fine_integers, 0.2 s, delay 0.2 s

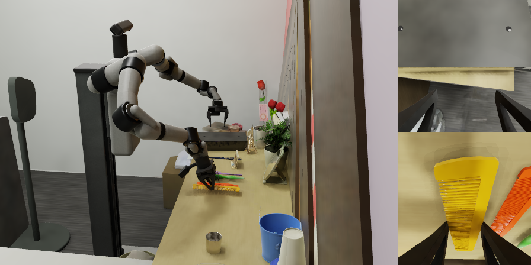R 378 -163 32, 33 -1 -94, -1 100 -1, 40. L 359 450 84, 6 -63 -77, -100 -9 0, 69. Camera 497 -1751 841, -10 93 -34, 99 11 0
37791,-16307,3170,-99,28013,-111,3955,35945,45005,8396,19112,-17535,6857,6876

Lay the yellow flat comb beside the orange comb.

37885,-16308,2697,-19,27909,-132,3491,35946,45015,8395,19129,-17528,6855,6992
